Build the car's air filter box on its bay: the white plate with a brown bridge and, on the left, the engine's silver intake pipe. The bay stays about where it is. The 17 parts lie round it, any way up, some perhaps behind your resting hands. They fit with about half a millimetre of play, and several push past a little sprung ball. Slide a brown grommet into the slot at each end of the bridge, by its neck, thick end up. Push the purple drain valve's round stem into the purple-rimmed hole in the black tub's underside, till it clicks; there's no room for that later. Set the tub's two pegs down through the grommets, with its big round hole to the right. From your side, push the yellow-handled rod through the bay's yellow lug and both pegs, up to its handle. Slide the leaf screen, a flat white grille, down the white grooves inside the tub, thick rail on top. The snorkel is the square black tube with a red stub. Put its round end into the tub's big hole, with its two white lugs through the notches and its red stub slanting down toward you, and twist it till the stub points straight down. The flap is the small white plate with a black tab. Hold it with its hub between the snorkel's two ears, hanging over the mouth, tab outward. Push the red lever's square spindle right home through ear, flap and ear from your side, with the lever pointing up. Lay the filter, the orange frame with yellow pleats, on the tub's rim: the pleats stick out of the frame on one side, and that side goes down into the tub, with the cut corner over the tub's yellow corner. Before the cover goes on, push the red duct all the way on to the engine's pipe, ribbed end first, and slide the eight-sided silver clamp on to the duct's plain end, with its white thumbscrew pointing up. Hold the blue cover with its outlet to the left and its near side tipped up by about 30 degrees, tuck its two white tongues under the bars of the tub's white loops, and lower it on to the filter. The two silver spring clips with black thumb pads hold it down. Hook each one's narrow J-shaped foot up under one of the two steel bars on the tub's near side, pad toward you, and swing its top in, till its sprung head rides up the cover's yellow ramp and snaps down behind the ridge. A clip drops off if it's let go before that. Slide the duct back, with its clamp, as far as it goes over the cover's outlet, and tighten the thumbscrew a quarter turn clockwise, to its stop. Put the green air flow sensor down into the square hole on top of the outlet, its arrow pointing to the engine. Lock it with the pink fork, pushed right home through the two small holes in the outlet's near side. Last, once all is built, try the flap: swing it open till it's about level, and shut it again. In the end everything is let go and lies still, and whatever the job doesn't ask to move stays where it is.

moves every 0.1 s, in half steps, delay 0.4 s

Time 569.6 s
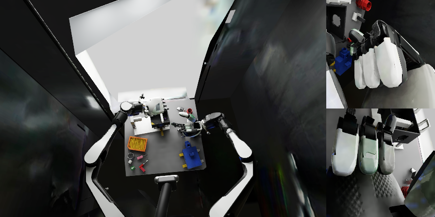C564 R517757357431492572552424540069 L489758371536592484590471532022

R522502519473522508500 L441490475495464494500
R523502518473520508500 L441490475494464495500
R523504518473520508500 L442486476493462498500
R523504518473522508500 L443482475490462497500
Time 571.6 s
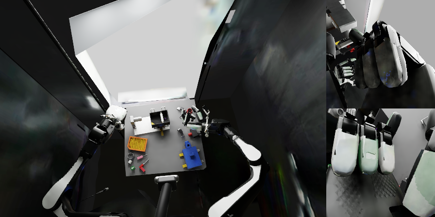C564 R534764376485561578595487528042 L439749350551586497512497599022

R509534516481514504500 L496502498
R507532512491506502500
R503532508496504501500
R501530504
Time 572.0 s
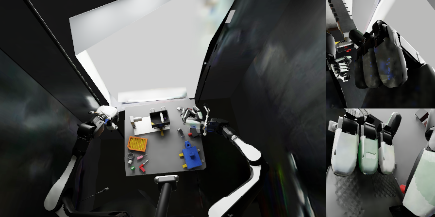C564 R537770379493576564599498514042 L430748347559580490502511599022

R500524503496500501500
R501520502
R502516503497502500500
R501518502
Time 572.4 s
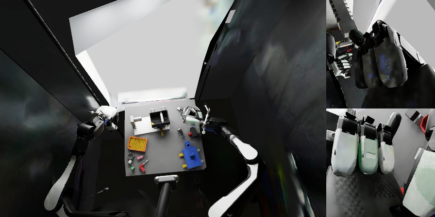C564 R538774381495579562600499510042 L431748347559580490503511599022

R500514503496502501500
R500508500
R498500501
hold
